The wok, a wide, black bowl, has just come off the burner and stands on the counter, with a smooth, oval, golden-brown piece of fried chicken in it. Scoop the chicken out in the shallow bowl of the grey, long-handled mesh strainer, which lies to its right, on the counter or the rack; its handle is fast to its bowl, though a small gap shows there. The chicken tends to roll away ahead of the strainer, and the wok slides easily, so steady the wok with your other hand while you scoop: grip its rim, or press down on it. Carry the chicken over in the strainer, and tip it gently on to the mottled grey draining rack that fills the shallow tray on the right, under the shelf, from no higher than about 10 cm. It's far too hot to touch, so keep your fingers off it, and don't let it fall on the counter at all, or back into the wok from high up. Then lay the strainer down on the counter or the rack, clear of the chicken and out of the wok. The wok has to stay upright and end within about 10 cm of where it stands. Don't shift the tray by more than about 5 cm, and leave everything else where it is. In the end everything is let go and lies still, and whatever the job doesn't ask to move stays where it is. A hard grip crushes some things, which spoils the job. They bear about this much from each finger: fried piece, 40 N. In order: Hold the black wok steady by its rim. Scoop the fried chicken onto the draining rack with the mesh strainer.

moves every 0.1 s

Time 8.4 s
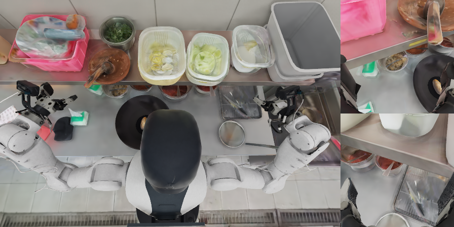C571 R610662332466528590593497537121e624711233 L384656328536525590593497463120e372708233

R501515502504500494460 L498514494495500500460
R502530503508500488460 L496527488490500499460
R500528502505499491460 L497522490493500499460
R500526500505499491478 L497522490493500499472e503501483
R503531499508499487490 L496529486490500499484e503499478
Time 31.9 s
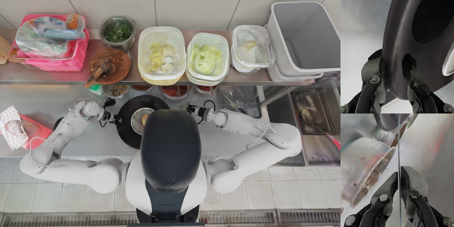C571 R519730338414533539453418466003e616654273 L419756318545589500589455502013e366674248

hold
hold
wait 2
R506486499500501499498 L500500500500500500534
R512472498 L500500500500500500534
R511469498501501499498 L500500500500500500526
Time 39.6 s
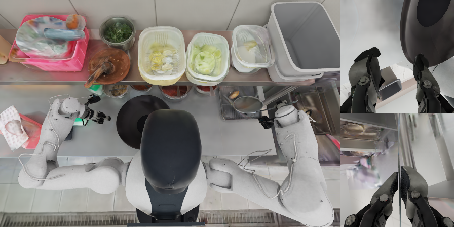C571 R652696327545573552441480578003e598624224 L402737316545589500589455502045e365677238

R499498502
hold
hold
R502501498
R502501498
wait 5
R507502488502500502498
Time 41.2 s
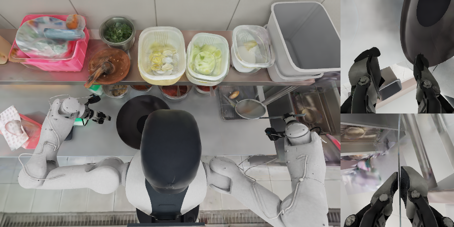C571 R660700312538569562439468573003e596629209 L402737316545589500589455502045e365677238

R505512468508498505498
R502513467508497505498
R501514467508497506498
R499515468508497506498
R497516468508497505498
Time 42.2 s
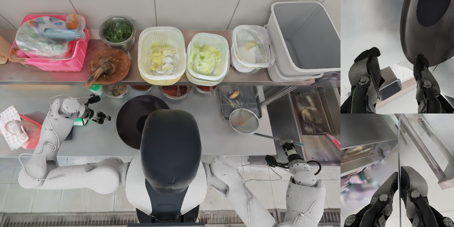C571 R659714281518556581438442554003e590642189 L402737316545589500589455502045e365677238

R497511480506498504498
R498514481505498504498
R496518477506496504498
R497522473507497505498
R498513485505499504498
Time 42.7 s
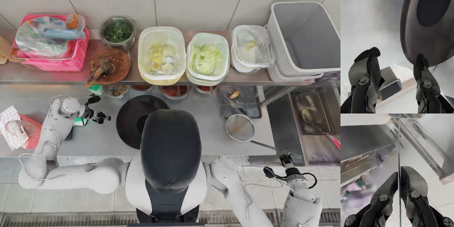C571 R657722269510550586440434545003e590651183 L402737316545589500589455502045e365677238

R499515486504498504498
R497521483506496504498
R499524480505497505498
R500526484504497504498
R501527487504497504498e505538490
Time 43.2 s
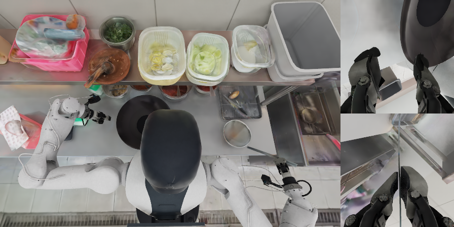C571 R657734259501545589442427537003e593661181 L402737316545589500589455502045e365677238

R499521492503497503498e500538489
R502515497504499502498
R501515497503499501498
R500515498502499501498e499526496
R500512499502499501498e496528495
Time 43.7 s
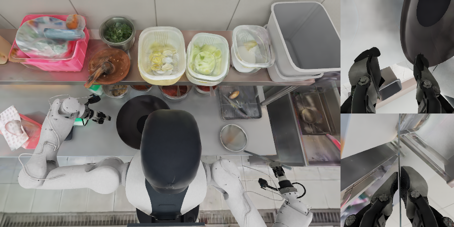C571 R657743256497543590444424534003e593675178 L402737316545589500589455502045e365677238

R501503502503500501498
R501503502
R500505502e496518497
R499506503e494522496
R501502504
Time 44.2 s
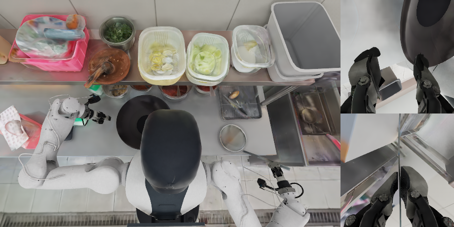C571 R657746255496542591445424533003e592682176 L402737316545589500589455502045e365677238

R501502503
R500504502
R499505503e496516499
R499504503e494518498
R499501502
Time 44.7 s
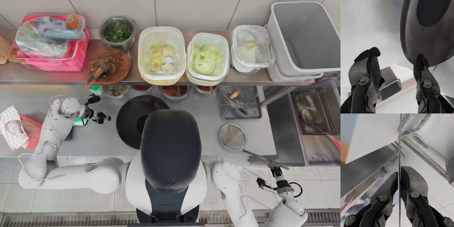C571 R657748256497541591445423532003e590688176 L402737316545589500589455502045e365677238

hold
hold
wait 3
R499500501500500500540
R499500501500500500540
R500499501501500500540
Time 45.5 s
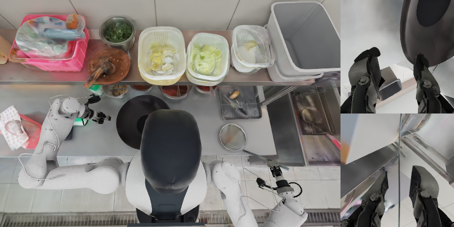C571 R657748256497541591444423532032e590688176 L402737316545589500589455502045e365677238

R500499501500500500528
R500500500500500500515
R500500500500500500505
hold
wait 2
R493501491
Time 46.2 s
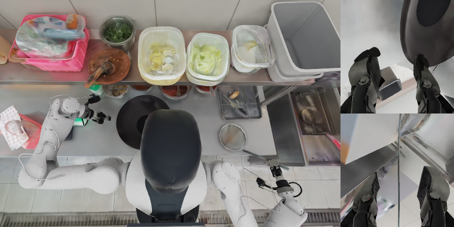C571 R656748256497541591444423532059e589689176 L402737316545589500589455502045e365677238

R486501481
R490502485
R492501488e486509495
R489501487e483512495
R491500487
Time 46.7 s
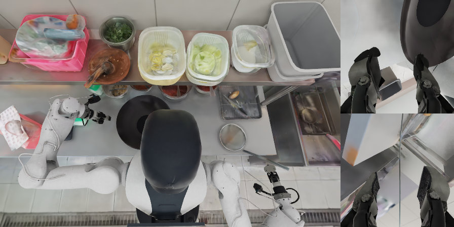C571 R651749248497541591445423533059e582690173 L402737316545589500589455502045e365677238

R494500494
R495500495
R494500494e489512498
R494501493e488515498
R497499496
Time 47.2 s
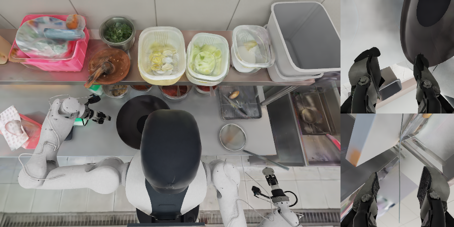C571 R648749244497541591445423532059e578694172 L402737316545589500589455502045e365677238

R497500496
R496500496
R496500496e492511500
R496500496e491514500
R499499498
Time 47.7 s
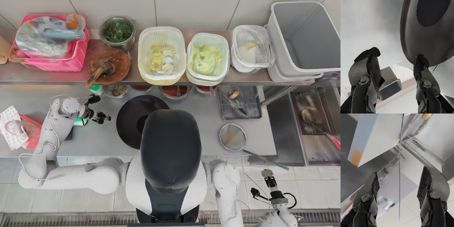C571 R647749242496541591445423532059e575696172 L402737316545589500589455502045e365677238

hold
hold
hold
hold
hold
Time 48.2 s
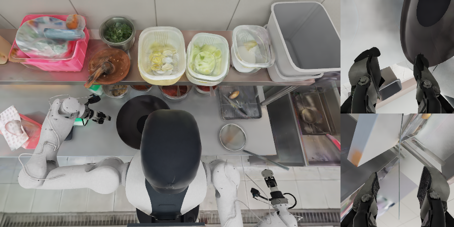C571 R647749242497541591444423532059e575697172 L402737316545589500589455502045e365677238

hold
hold
hold
hold
hold
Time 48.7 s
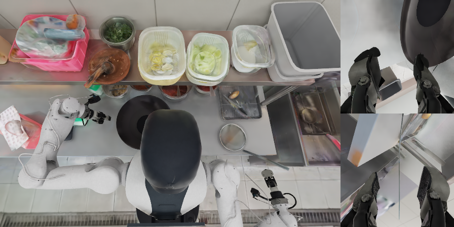C571 R647749242497541591445423532059e574697172 L402737316545589500589455502045e365677238

hold
hold
hold
hold
hold
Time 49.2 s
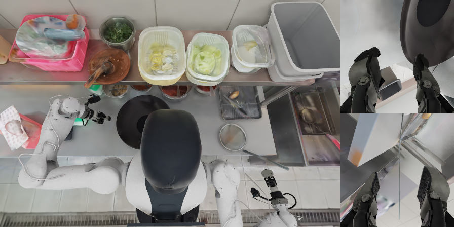C571 R647749242497541591445423532059e574697172 L402737316545589500589455502045e365677238

done
